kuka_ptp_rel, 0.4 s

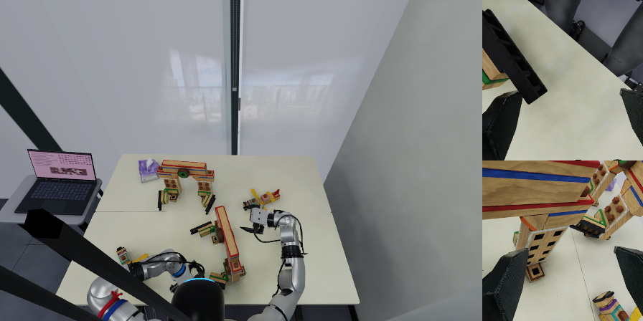R joints -65 -49 20 37 24 -2 76, 383 -114 202, 34 85 -41, 91 -18 38, 69. L joints -90 75 -92 -25 -21 -4 -62, 184 75 72, -22 -36 -91, -63 76 -15, 81. Camera -62 -68 1000, 68 -4 -73, -3 -100 2

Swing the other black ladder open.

R: GRIP(70.3)
L: PTP_REL {A1 -0.20, A2 1.29, A3 -0.27, A4 -7.68, A5 -0.07, A6 5.95, A7 2.38}
